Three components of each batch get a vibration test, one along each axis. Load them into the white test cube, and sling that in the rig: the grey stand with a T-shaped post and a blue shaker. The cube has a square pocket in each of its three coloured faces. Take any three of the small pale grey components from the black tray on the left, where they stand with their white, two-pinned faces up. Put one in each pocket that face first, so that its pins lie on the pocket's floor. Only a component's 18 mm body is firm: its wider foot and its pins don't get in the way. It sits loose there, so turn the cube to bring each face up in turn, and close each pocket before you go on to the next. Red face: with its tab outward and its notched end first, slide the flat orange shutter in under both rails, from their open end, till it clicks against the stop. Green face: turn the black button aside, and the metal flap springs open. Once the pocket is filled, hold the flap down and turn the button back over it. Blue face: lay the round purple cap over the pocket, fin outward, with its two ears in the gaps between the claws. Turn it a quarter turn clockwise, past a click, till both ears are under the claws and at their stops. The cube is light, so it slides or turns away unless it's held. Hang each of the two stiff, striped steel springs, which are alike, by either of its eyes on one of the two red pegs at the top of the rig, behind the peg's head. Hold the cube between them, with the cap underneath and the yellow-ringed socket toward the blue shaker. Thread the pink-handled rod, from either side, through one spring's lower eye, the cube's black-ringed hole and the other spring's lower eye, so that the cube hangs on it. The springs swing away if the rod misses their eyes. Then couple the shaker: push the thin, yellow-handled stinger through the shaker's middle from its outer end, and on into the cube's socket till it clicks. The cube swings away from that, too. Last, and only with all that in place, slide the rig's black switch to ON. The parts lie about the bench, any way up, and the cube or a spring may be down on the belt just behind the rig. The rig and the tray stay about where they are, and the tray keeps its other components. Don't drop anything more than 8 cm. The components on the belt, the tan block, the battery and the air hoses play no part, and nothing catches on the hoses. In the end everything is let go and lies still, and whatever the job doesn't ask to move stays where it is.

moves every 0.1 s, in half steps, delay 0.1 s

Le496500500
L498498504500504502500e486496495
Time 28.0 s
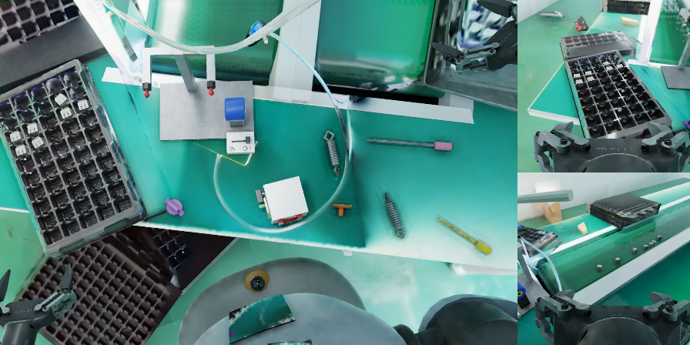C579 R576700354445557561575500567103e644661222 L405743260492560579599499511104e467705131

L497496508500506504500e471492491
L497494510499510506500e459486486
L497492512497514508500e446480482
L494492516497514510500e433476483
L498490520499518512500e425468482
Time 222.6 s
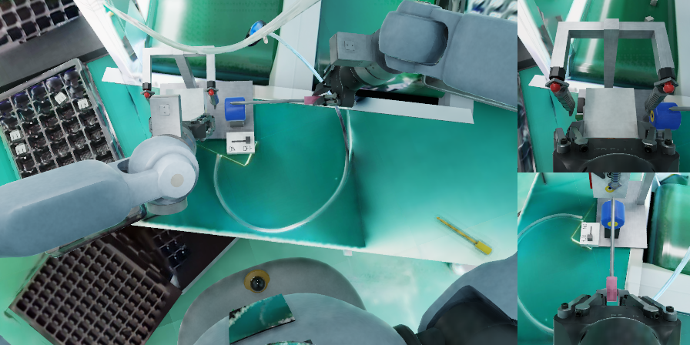C579 R526750336462593500497498600015e620634294 L466751330497585552600501505072e393651255

L503498512
L501498506
hold
L504500500
L504500500
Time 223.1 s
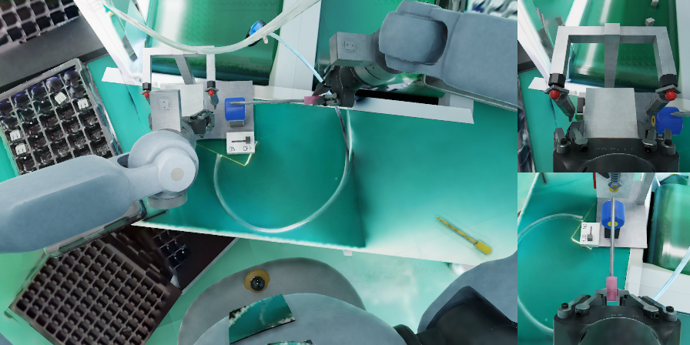C579 R526750336463593500497498600015e618633295 L466751332497585552600501505072e393651256

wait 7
R486502501
R474504501 L502504500
R472504501502502500490
R474502503
R474502497e472484519
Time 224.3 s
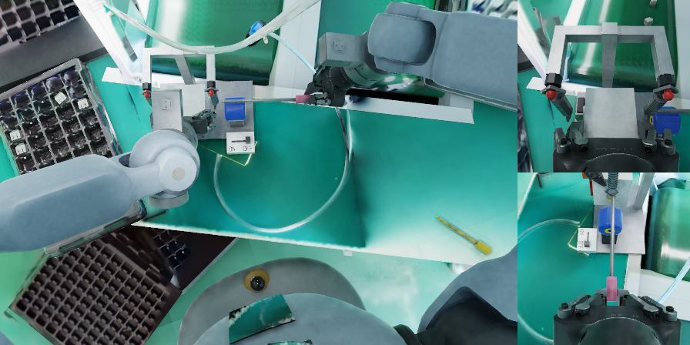C579 R521750337462593502498497600015e615632297 L467752332497585552600501504072e393651256

R476500498e470480519
R482500500
R480500500
R488502501
R488500501e479486510
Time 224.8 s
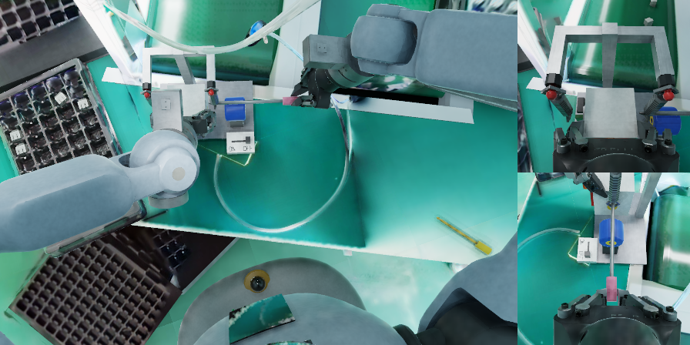C579 R515750336462593502497497600015e610629301 L467752332497585552600501504072e393651256

R486500501e475482511
R488500503
R496502502
R494502501
R490500501
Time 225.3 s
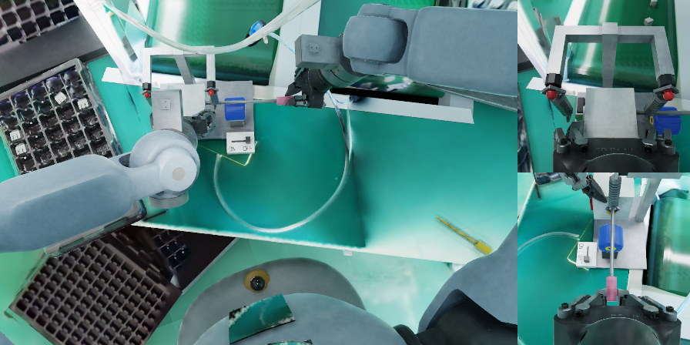C579 R513751336462593502498497600015e606627303 L467752332497585552600501504072e393651256

R488500501e479486510
R488500501e477482510
R496500502
hold
hold
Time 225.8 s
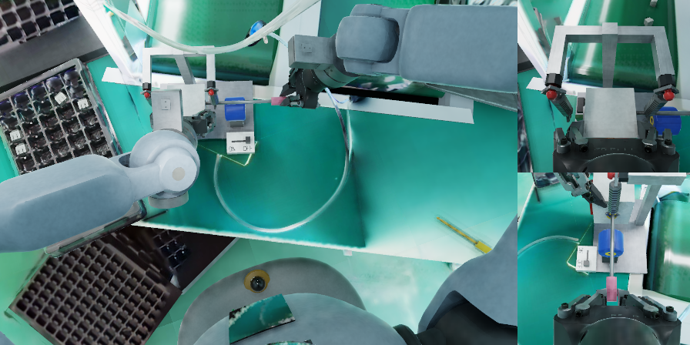C579 R510751336462593502498497600015e602625305 L467752332497585552600501504072e393651256

hold
R480500500
R462500500
R450498499
R452500499e452490521
R452500499e448486521
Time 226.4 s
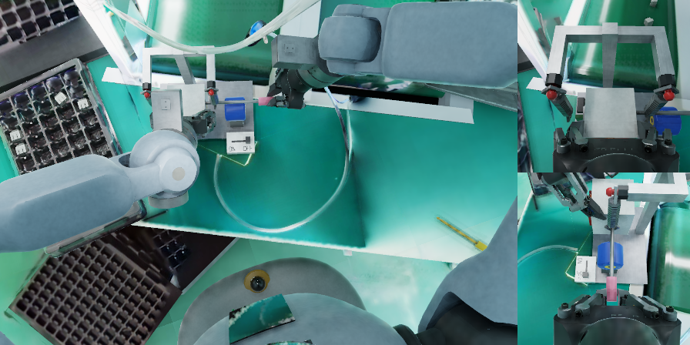C579 R503751336462593502498497600015e597625308 L467752332497585552600501504072e393651256

R456500499
R460500500
R464500498
R472500499e463490510
R474500499e461486508
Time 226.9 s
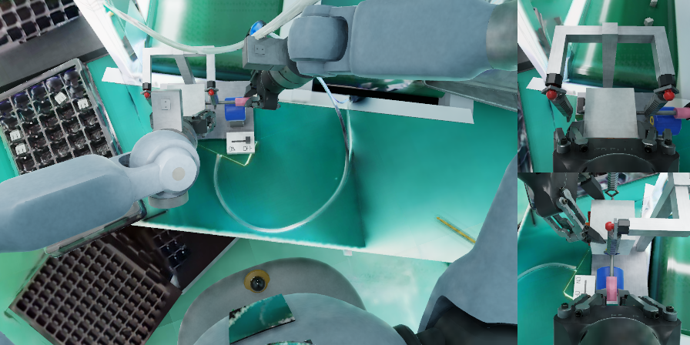C579 R492751336462593502498497600015e587623312 L467752332497585552600501504072e393651256

R478500502
R478500500
R484500500
R488500499
R488500499e474488501
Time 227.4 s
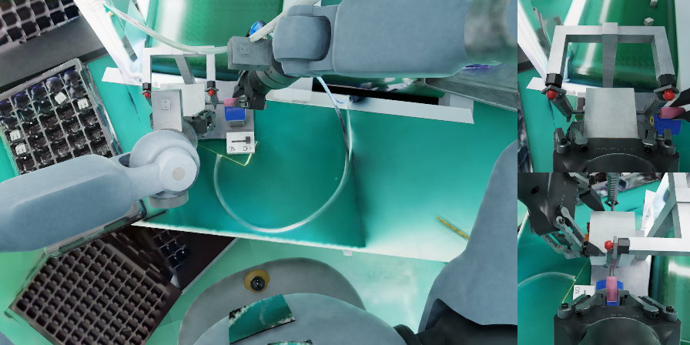C579 R487751336462593502498497600015e581622313 L467752332497585552600501504072e393651256

R486500499e470484503
R490500501
R494502501 L500502500
R498506502 L500506500
R498506500 L500506500
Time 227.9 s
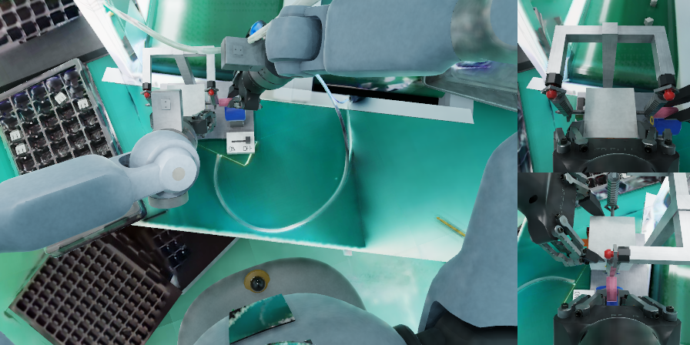C579 R485751335463593502498497600015e576620314 L467752332497585552600501504072e393652256

R500506500 L500506500
Re488494501
Re488492501
hold
hold
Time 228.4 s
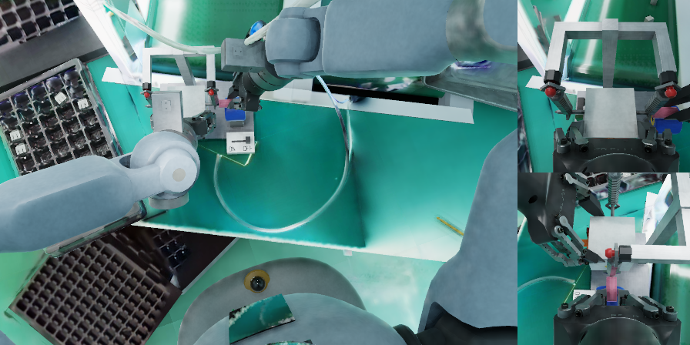C579 R485752335462593502498497600015e575619314 L467753332497585552600501504072e394652256

hold
hold
R500500500500500498514
R500500500500500498514
R500500500500500500511
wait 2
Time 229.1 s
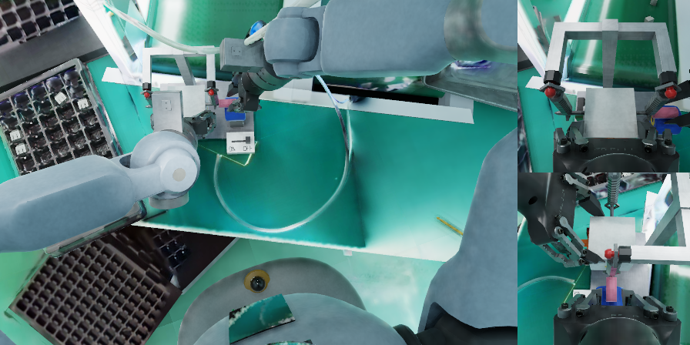C579 R485752335463593502497497600027e575619313 L467753332497585552600501504072e394652256

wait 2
R514472497
R528444497
R546454485498504498500
R560480468498506496500
R567494459496508496500
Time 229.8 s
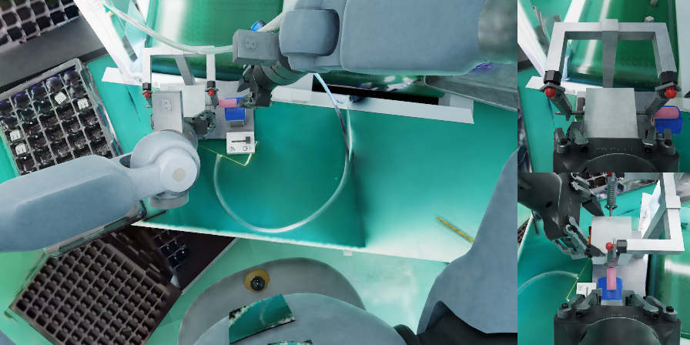C579 R494744333464593502501498600027e583613309 L467753332497585552600501504072e394652256

R562496460496508496500e537474472
R562500460496508496500e531472471
R564502460498506496500
R543502470
R543504468496506498500
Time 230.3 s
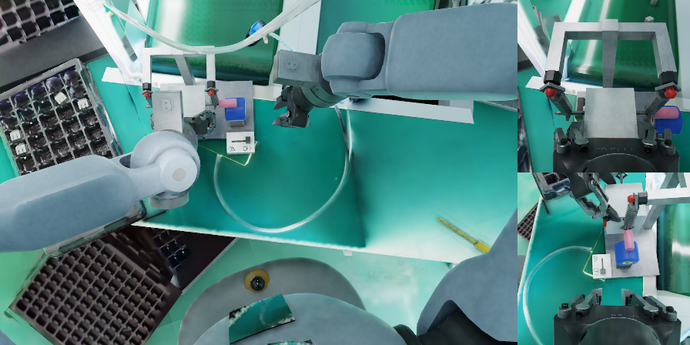C579 R508743326467594503507499600027e593608302 L467753332497585552600501504072e394652256

R556504468496508496500
R564506460496508496500e531480469
R541502472e510478477
R543504470498506498500
R556506468498508496500
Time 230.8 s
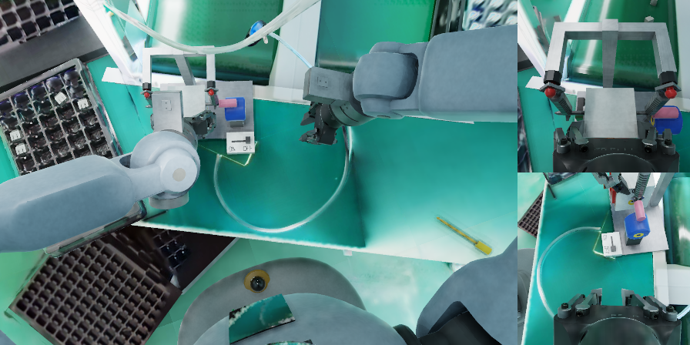C579 R521744318469595504513500599027e601606295 L467753332497585552600501504072e394652256

R565508458496508496500
R543504472498506498500
R543506472498506498500e512484477
R554508467498506496500e515480469
R564510460499508494500
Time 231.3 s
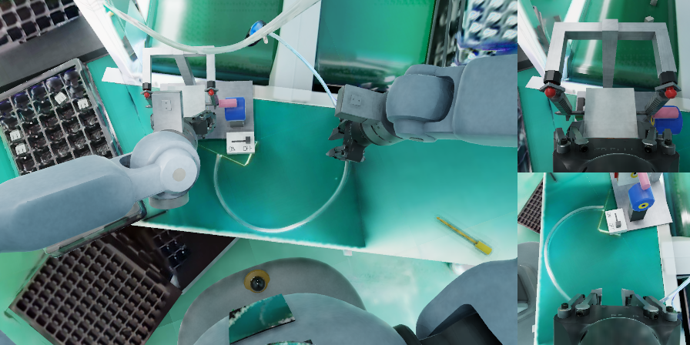C579 R534746312472596504519501598027e609604289 L467753332497585552600501504072e394652256

R541504472498506498500
R541506472498506498500
R553508469500508498500
R560510460498508498500
R541506472498506498500e504484478
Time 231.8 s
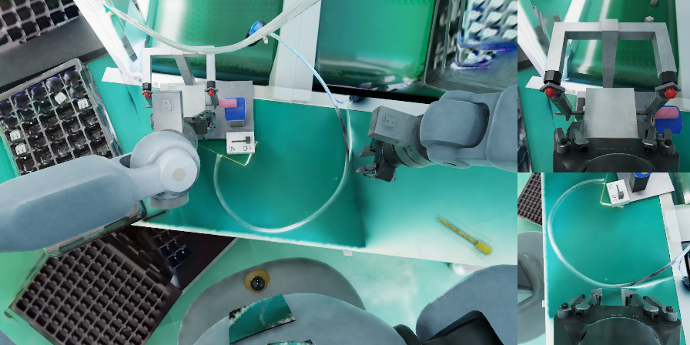C579 R549749303476597506526501596027e615601280 L467753332497585552600501504072e394652256

R541506474498506498500
R555510470498508496500
R564512462498510496500
R543506474498506498500
R543508474498506498500
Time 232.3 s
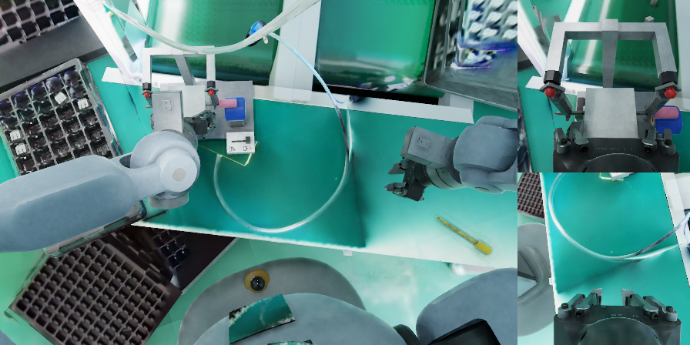C579 R561751297478597506532501595027e615598274 L467753332497585552600501504072e394652256

R553512469498506496500
R564514462499508494500
R543508474500506498500
R543508472498506498500
R555512470498508496500
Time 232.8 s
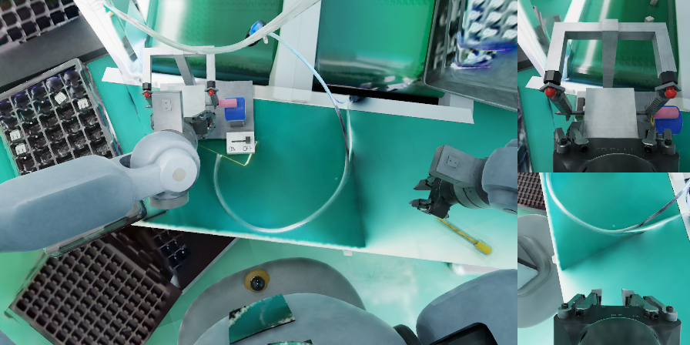C579 R574754289480598507538501593027e614595272 L467753332497585552600501504072e394652256

R566514467498510496500
R546510479498506496500
R548512479498506496500
R557514472500508496500
R568518463498510496500
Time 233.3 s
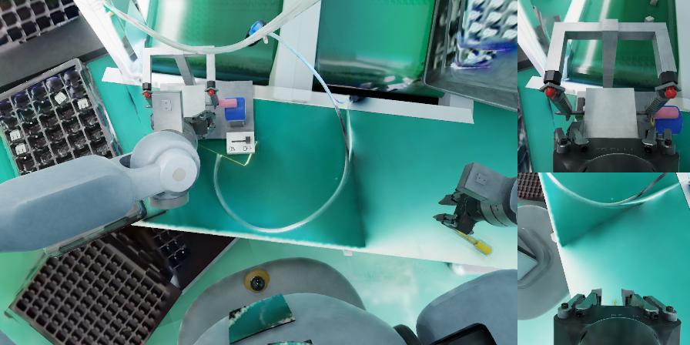C579 R586757283483598508544501590027e614594272 L467753332497585552600501504072e394652256

R543512472498506498500
R547514477498506496500
R555518472500508496500
R566520463498510496500
R545514472498506498500
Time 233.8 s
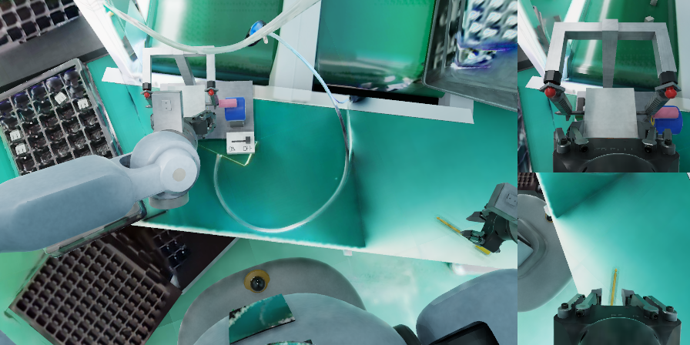C579 R599761276486599508550500587027e616597273 L467753332497585552600501504072e394652256

R542514478500504498500
R540516478500506498500
R543516476498506496500
R534512481498504498500
R528510485
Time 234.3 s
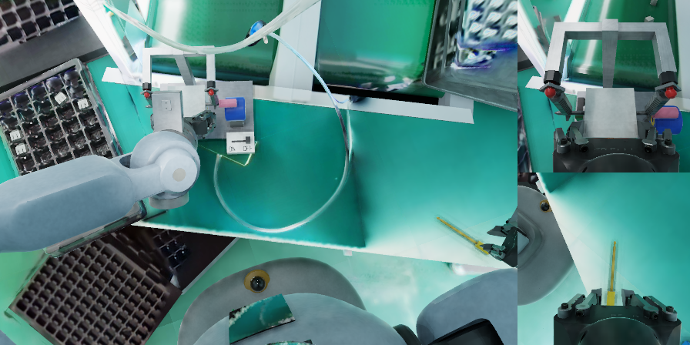C579 R610765270488599509554499584027e619601274 L467753332497585552600501504072e394652256

R524508486500502498500
R515506489
R513504491498502500500
R513504493
R515506491500502498500
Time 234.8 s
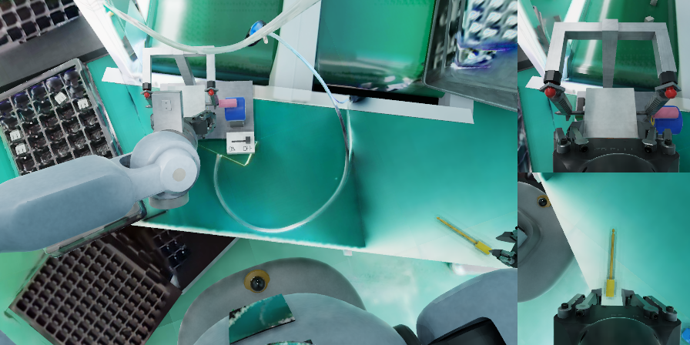C579 R615766268489599509555499583027e620603274 L467753332497585552600501504072e394652256

R513506489
R511506491498502500500
R509504495
R502500496
R500500498
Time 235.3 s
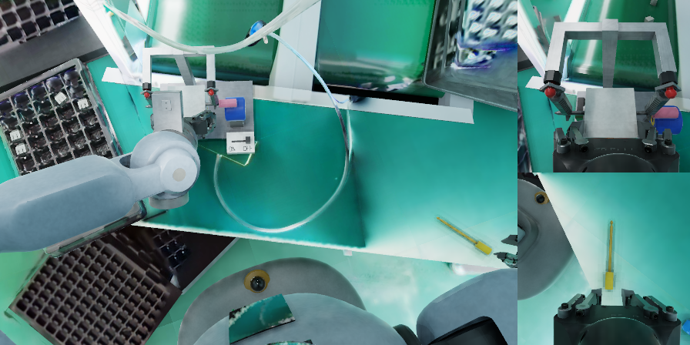C579 R617767267490599509556499583027e622605274 L467753332497585552600501504072e394652256

hold
R496526500500502500500
R490554503
R489552505
R495536506500502500500
R500528504
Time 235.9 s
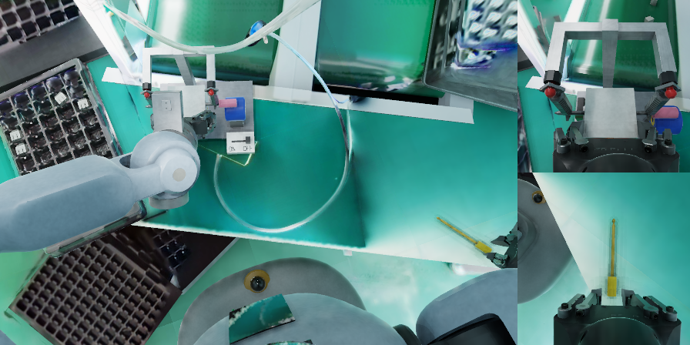C579 R615777267490599509558499582027e627612273 L467753332497585552600501504072e394652256

R498524504
R500512502500500498479
R500504500500500500479
R498500500500500500487
R500500500500500500494
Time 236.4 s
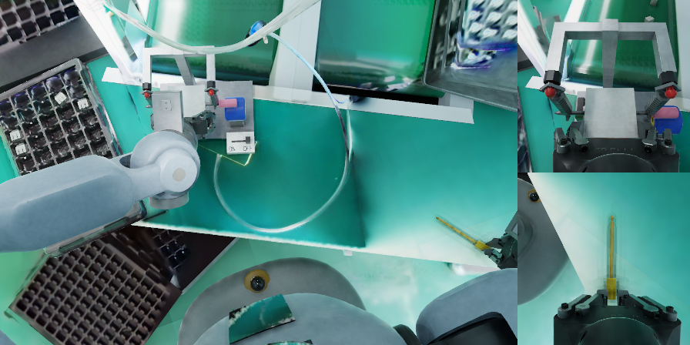C579 R615780268490599509558498581013e629616273 L467753332497585552600501504072e394652256

R500500498500500500494
R498500498500500500493
hold
hold
R500490498
R500478498
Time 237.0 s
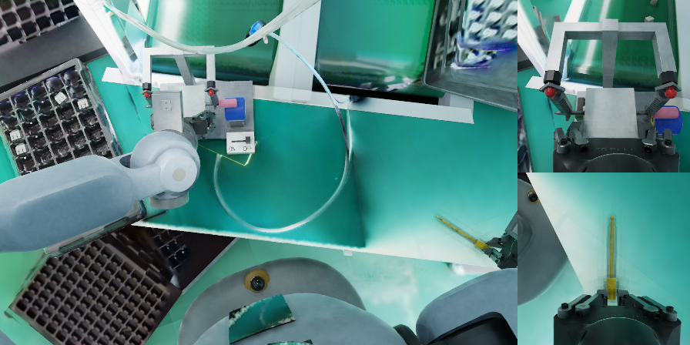C579 R615779268490599509558498581013e628615273 L467753332497585552600501504072e394652256

R500458498
R498442498
R498454498
R498474498
R498488498
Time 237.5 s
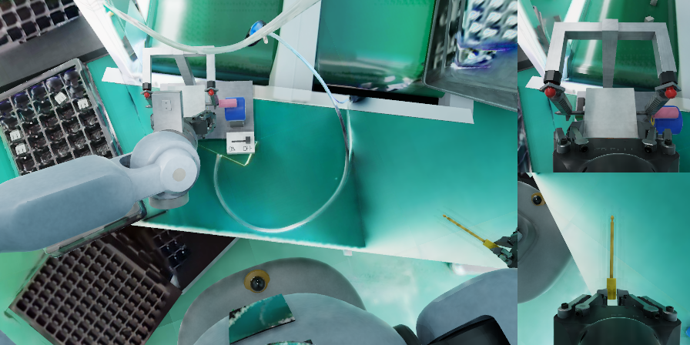C579 R615769268490599509558498581013e622606274 L467753332497585552600501504072e394652256

R500496500
hold
hold
R476490518500496500490
R454480535500490500490
R439476546500488502490
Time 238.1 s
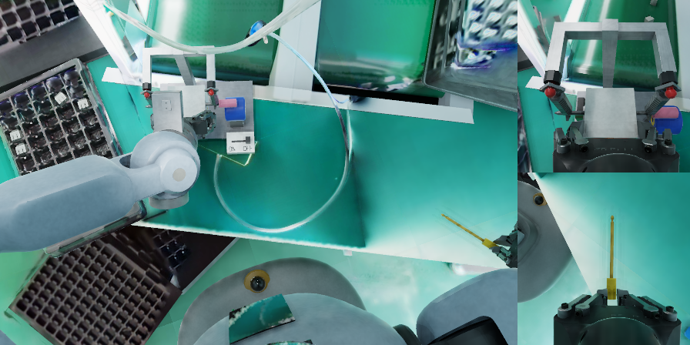C579 R612767270491599508556498583013e620604274 L467753332497585552600501504072e394652256

R439480544500488502490
R439482546502488502490
R441484544502488502490
R441484544500488502490
R441486546500488500490
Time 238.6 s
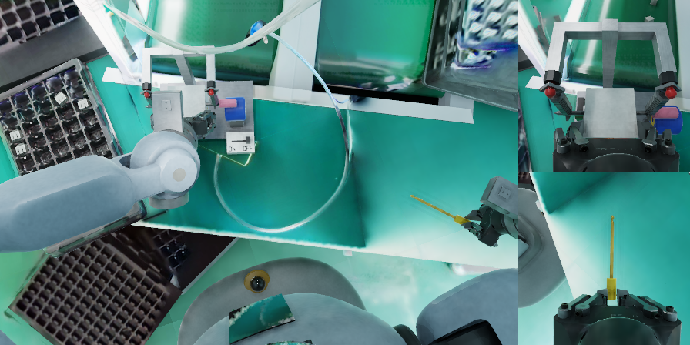C579 R598763280489599507548499588013e617599274 L467753332497585552600501504072e394652256

R441486548502488500490
R439486544502488502490
R439488544500488502490
R439490544500488502490
R441492546502488502490
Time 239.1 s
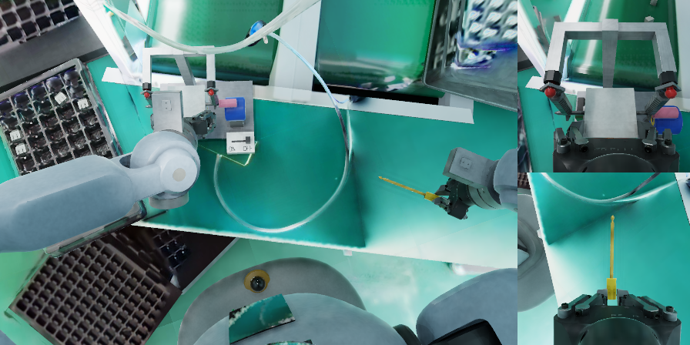C579 R581759293488599506537499593013e617600275 L467753332497585552600501504072e394652256

R443494544502488500490
R441494544500488500490
R439494546500490502490
R443494548502490502490
R443496546502488502490
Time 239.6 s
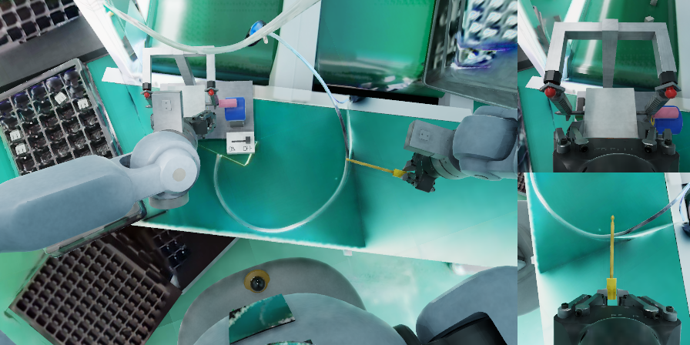C579 R566758304487599505527499596013e617605280 L467753332497585552600501504072e394652256

R443498544500488502490
R443498544500490502490e456504552
R445498547502488500490e442494556
R445500549502486498490
R443502546500488500490
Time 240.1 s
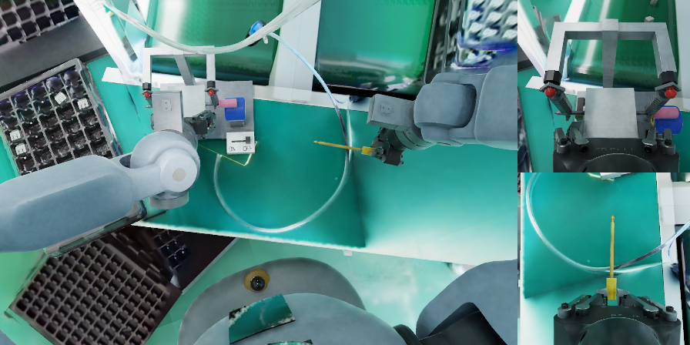C579 R551757315485599504517499599013e608608291 L467753332497585552600501504072e394652256

R445502547500490500490
R445502547502490500490
R443504546502488502490e436498540
R443504546500488502490e434500539
R471502531500494500490
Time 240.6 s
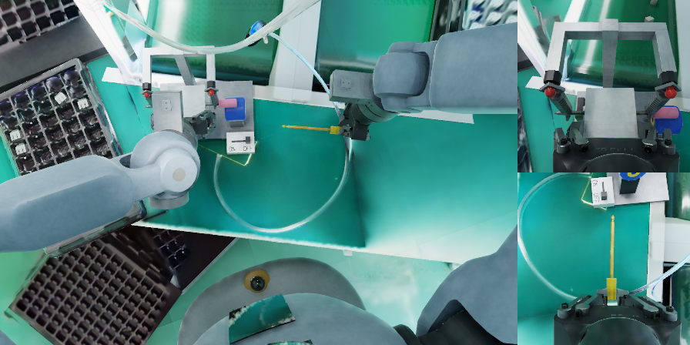C579 R538758325484599502508499600013e597609301 L467753332497585552600501504072e394652256

R471504527502494500490
R465506527500492500490
R463504528502494500490
R473504525502496500490
R478504518
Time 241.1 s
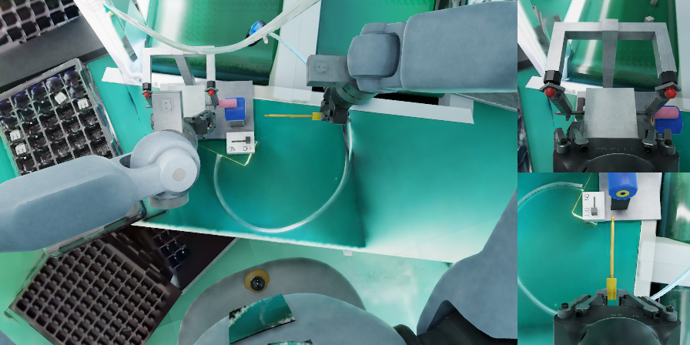C579 R529759332483599502502498600013e588610306 L467753332497585552600501504072e394652256

R480504516500496502490
R485502511
R489502511
R487502511502496500490
R485502511
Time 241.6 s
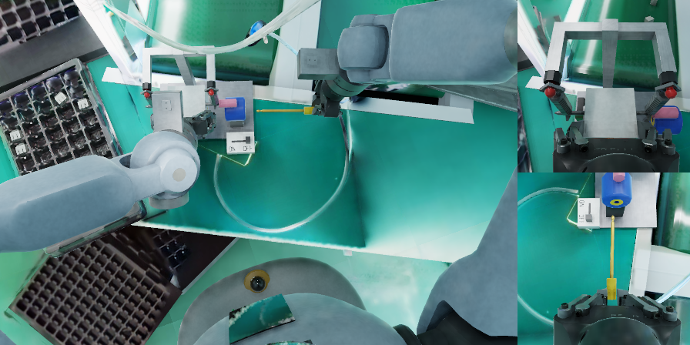C579 R526760335483598502500498600013e585612308 L467753332497585552600501504072e394652256

R485502509
R487502507
R494500503
hold
hold
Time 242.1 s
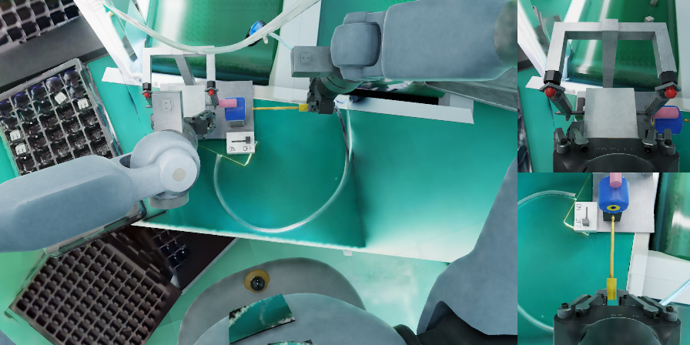C579 R524760336483598502499498600013e582613309 L467753332497585552600501504072e394652256

hold
R488502503500498500490
R477504506
R476502504
R480500500500498500490
R472500499
R464502500
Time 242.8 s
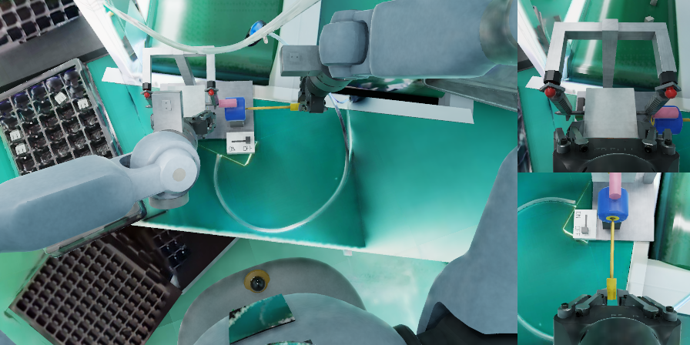C579 R518760336483598501497498600013e578613311 L467753332497585552600501504072e394652256

R456502499
R452502499
R448500499
R452500499e453498507
R468500501e459494504
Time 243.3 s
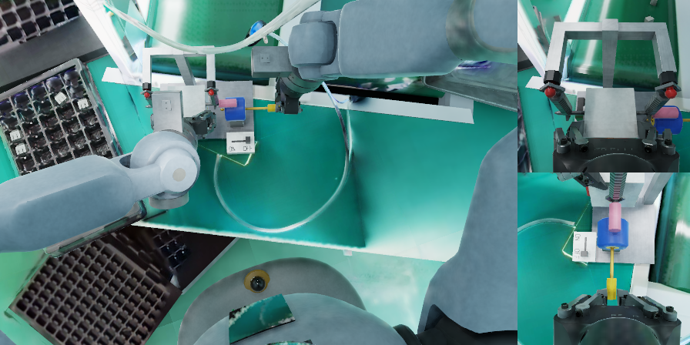C579 R506760336482598501497498600013e571615313 L467753332497585552600501504072e394652256

R480502502
R480502502
R486500501
R488500501
R486502501e476496500
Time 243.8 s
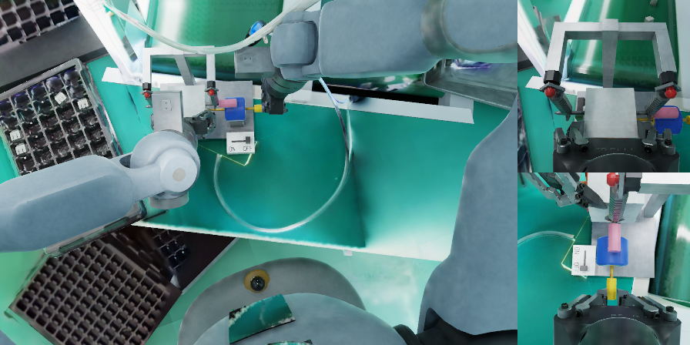C579 R502760336482598501497498600013e565614313 L467753332497585552600501504072e394652256

R482500500e472494499
R490500501
R490500501
R488500501
R486500501
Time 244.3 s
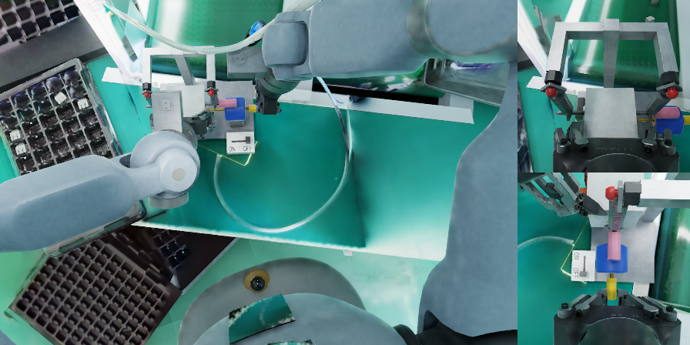C579 R499760336483598501497498600013e561614313 L466753332497585552600501505072e394652256

R484500500
R488500501
R490500501
R492500501
R492500501
R492500501
R492500501
R492500501
R492500501
R492500501
R492500501
R492500501
R492500501
R492500501
R492500501500500500515 L502500500502502498514
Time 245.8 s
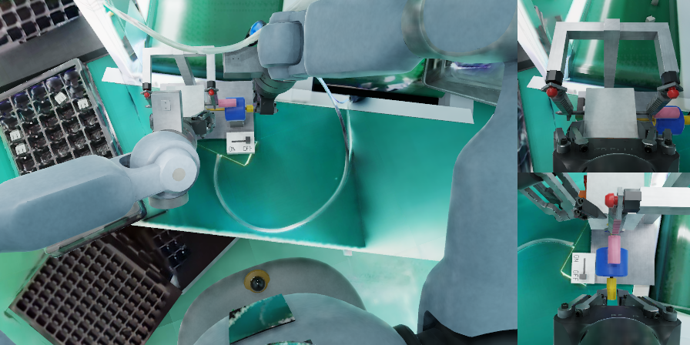C579 R498760336483599501497498600013e560614313 L466753332496585552600501505072e394652256

R492500501500500500515 L502500500502502498514
R492500501502498502512 L498504496498500502511
L488506499
L486504501
L484504500
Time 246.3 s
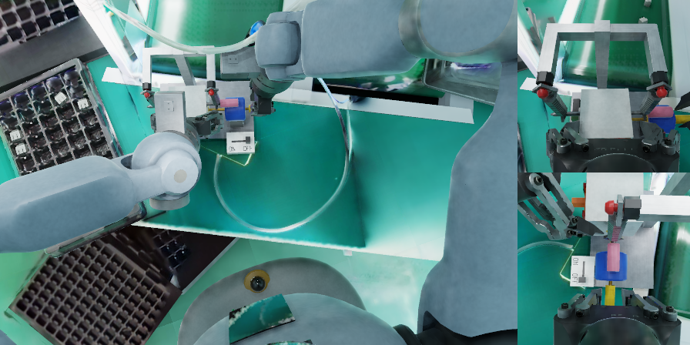C579 R496760336483598502497498600027e560613313 L469752332499585553600500502085e394652256

L484504500
R506474499 L484504500
R510446497 L484504500
R509456487509500509492 L487488491
R507482471516498518492 L492474481
R512524447514496520482 L501456472
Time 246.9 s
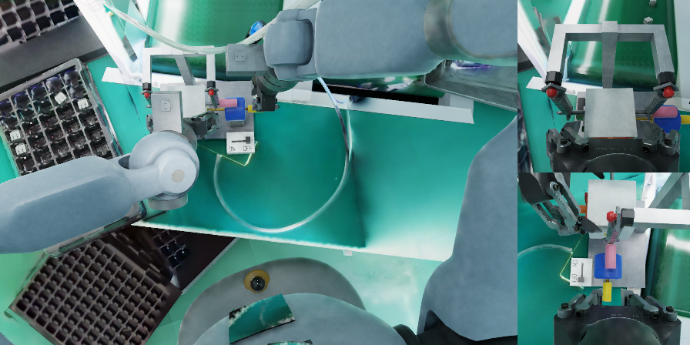C579 R498753334476597509497490599021e566610311 L467750330497585552600501504085e393650255

R508550446516496522486 L503444466
R511548453509498513492 L503456474
R510550461505498509493 L504476484502500500505
R501558474511498513495 L499486488500500500505
R512570465509500511500 L501486490
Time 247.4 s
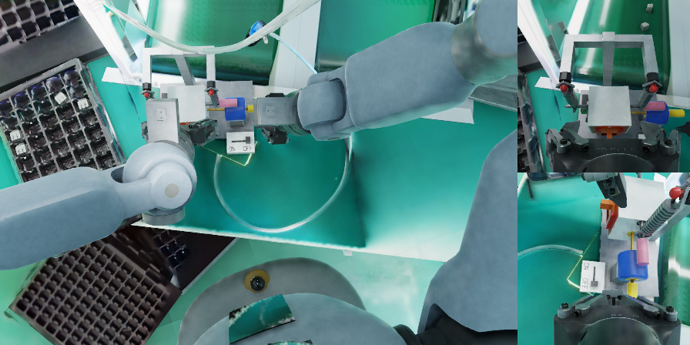C579 R498764326461590521497476597000e573618313 L467741325497585552600501504089e389646250

R509552471505500507500 L489478473
R506538483502498504500 L477474449
R503518494 L476472443
R506508501 L481476448
L486484462
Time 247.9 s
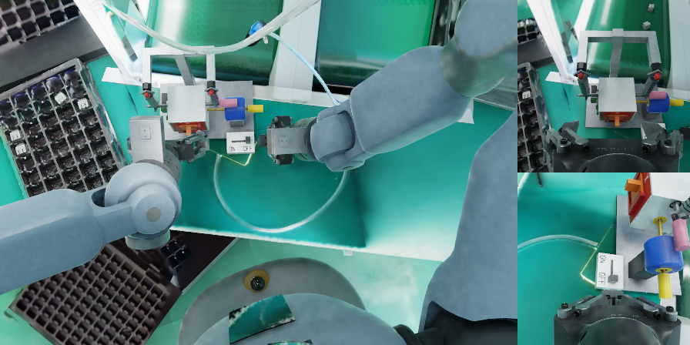C579 R499773322457588522497474596000e573627317 L463735316497585552600501504089e385643243

L487488469
L487488471
L491490473
L492494479
L492494483
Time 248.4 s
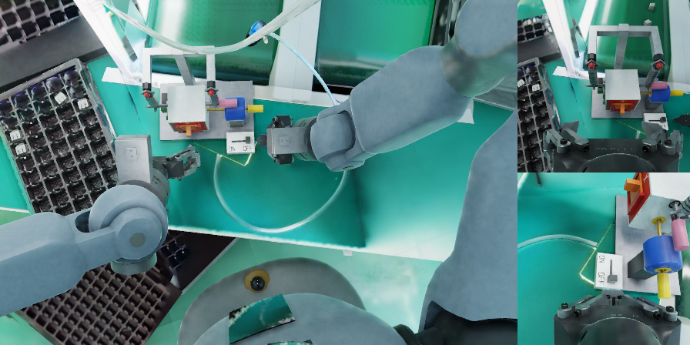C579 R499773322457587523497474596000e573627317 L460732309497585552600501504089e381641235

L493494485
L495498489
L495498489
L495496489
L495496487
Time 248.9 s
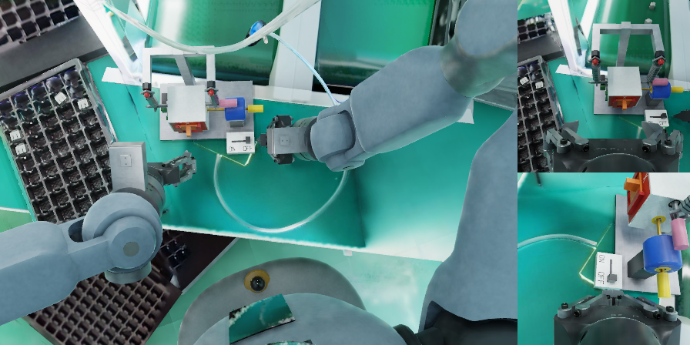C579 R499773322457587523497473596000e573627317 L458730307497585552600501504089e380641232

L495498489
L497500494
L496500496
hold
hold
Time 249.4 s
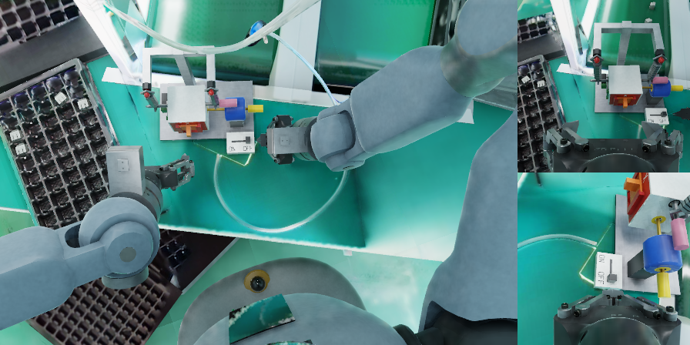C579 R499773322457587523497473596000e573628317 L458730305498585552600501504089e379641231

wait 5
R492508503502502500500
R481518506
R470512499
R468502501
R466498499
